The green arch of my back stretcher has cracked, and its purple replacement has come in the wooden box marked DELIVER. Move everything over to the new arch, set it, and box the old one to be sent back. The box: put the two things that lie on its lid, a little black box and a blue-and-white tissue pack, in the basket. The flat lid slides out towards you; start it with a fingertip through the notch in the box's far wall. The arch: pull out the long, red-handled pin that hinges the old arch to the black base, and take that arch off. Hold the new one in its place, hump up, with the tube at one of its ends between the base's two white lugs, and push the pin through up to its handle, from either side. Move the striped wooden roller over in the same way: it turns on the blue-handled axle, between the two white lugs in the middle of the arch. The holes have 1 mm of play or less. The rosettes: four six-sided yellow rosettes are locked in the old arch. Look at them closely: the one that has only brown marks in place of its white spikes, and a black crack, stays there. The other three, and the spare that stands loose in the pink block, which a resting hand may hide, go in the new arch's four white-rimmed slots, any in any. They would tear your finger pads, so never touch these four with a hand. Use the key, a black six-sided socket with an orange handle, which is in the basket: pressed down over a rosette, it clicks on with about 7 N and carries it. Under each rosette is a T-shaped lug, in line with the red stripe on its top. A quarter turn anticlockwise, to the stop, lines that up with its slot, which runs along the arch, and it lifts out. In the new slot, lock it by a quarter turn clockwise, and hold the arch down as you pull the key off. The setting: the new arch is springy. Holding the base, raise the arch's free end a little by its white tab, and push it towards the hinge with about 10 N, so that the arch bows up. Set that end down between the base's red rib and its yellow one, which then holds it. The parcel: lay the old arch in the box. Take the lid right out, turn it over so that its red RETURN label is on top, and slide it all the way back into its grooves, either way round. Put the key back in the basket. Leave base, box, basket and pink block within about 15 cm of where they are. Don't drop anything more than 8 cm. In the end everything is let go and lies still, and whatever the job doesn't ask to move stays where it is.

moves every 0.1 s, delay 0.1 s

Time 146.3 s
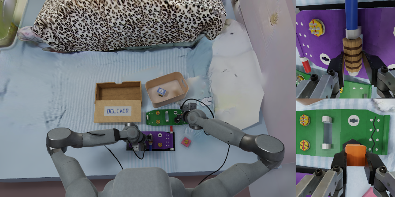C566 R546825359484594530599515506024e619713282 L498841327537592514407538501026e388738300

R500506500
R499506500
R500505499
R500502500
hold
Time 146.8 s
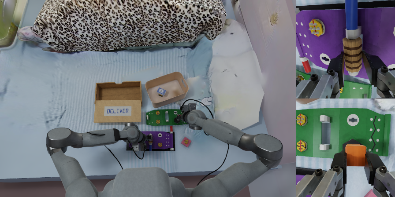C566 R546827359485594530599514506024e619714283 L498841327537592514407538501026e388738300

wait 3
R500502500
R500504499
R500505499
R499506499
R499505500
R499504499
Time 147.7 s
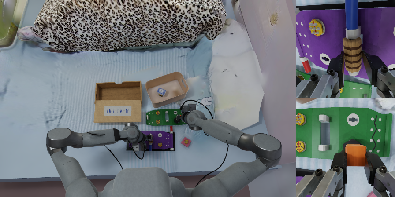C566 R546829359484594530599515506024e618715284 L498841327537592514407538501026e388738300

hold
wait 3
R501501500
R501502500500500499490
R501503498
R500503497
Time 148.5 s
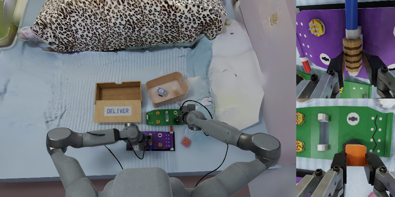C566 R545831359485594530599514506024e618715284 L498841327537592514407538501026e388738300

R501505495498500500490
R500507493
R500508495499497499490
R500507497500495499490
R500504499500497500490
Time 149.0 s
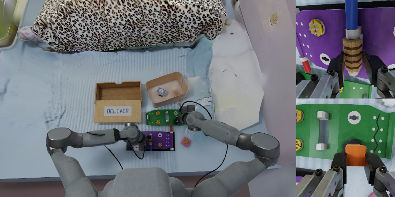C566 R545832359484594530599514508024e618716285 L498841327537592514407538501026e388738300

R501504498
R502503497
R502504497
R502504496
R502503496
R502503496
R502504497
R501502498501493500490
R501500499503486500490
R503500498502483500490
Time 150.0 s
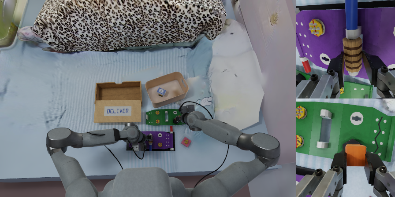C566 R544832359481593530597514518024e618715284 L498841327537592514407538501026e388738300

R503501499502482500490
R503501500502482500490
R503501499502482500490
R504501499502482499490
R504501499502482499490e497488506
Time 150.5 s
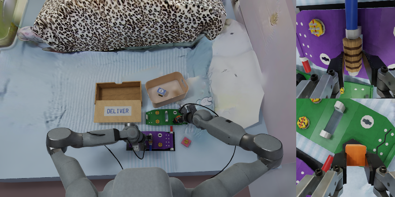C566 R544832359470592526583512554024e619713283 L498841327537592514407538501026e388738300

R503500500502481499490e495487509
R504500501502481499490
R504501501502482500490
R504500502502482500490
R503500502503481499490
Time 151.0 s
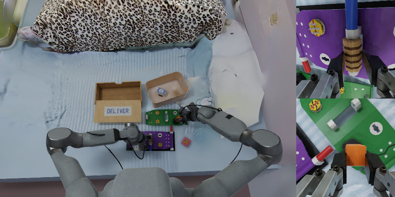C566 R545832358462591518562510578024e617709287 L498841327537592514407538501026e388738300

R503501502503481499490
R503500501503482500490
R503500502503482500490
R503501502502481499490
R503501502502481499490
